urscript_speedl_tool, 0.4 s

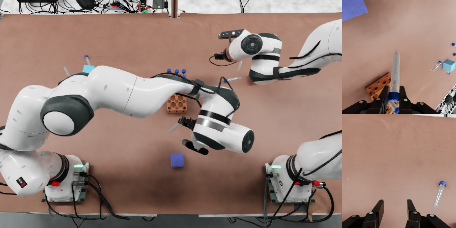R 266 889 642, -1 86 50, 99 -5 12, 42. L 43 858 277, -52 75 41, -75 -63 21, 20. Camera 1045, -1 94 35, 100 1 0

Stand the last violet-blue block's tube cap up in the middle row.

speedl(in_tool([0.023, 0.114, 0.048, -0.26, -0.03, 0.39]), a=5) # right
rq_move(136) # right
speedl(in_tool([-0.073, 0.033, 0.022, 0.01, -0.10, -0.35]), a=5) # left
rq_move(255) # left
